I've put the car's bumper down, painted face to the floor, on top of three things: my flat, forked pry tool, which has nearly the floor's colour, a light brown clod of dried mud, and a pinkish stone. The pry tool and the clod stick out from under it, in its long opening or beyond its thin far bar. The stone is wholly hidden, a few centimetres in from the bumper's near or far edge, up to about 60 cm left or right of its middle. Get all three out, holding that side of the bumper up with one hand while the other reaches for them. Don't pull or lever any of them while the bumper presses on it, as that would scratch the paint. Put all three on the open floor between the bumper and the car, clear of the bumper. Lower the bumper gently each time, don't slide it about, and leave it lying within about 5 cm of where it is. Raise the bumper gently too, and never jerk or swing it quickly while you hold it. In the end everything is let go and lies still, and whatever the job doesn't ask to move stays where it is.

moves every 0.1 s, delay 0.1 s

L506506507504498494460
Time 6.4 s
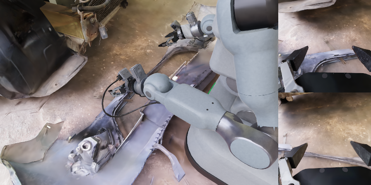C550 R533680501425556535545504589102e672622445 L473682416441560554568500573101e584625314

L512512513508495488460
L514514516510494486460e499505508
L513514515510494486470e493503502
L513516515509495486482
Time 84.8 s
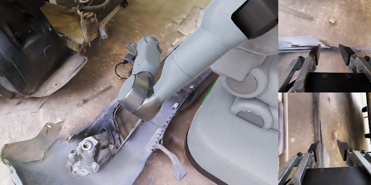C550 R559708511417554511453421539043e658584514 L492705457475590534555484582045e504617342

hold
hold
hold
hold
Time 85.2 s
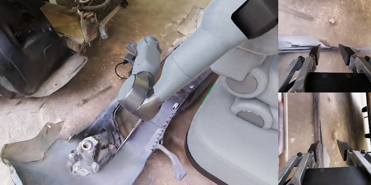C550 R559708511417554511453421539043e658584514 L492705457475590534555484582045e504617342

hold
hold
hold
hold
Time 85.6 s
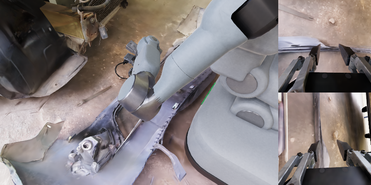C550 R559708511417554511453421539043e658584514 L492705457475590534555484582045e504617342

done
